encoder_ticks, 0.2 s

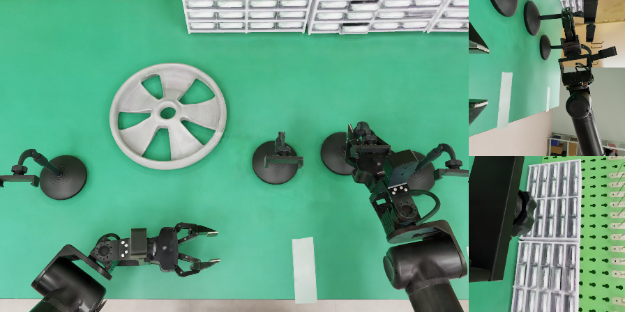R joints -28 -25 34 -58 -36 -7 4, 682 -230 127, 94 29 -17, 30 -95 0, 16. L joints -25 41 -60 -71 41 -24 -50, 422 70 86, 13 -98 -18, -99 -13 0, 49. Camera 296 13 947, 36 3 -93, 4 -100 -1
1735,1758,2440,1387,1638,1963,2098,16,1765,2514,1368,1243,2510,1776,1477,49

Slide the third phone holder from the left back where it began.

1734,1758,2439,1388,1637,1968,2100,32,1765,2514,1368,1243,2510,1776,1477,50
